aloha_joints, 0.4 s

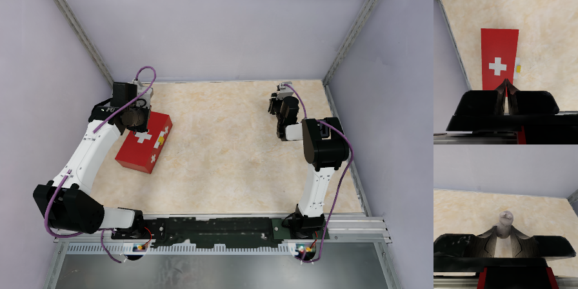R joints 4 119 59 51 0 0, 558 -264 83, 98 7 -17, 7 -100 -1, 26. L joints -8 81 75 -47 -6 7, 347 278 192, 60 0 -80, -18 -97 -14, 0. Camera -107 -19 862, 48 3 -88, 0 -100 -3
[-0.146, 1.409, 1.311, -0.824, -0.096, 0.124, 0.00, 0.074, 2.077, 1.034, 0.889, 0.000, -0.002, 0.30]

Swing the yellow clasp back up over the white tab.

[0.264, 1.390, 1.489, -0.957, 0.293, 0.404, 0.00, 0.302, 1.964, 0.964, 0.876, 0.065, -0.004, 0.00]
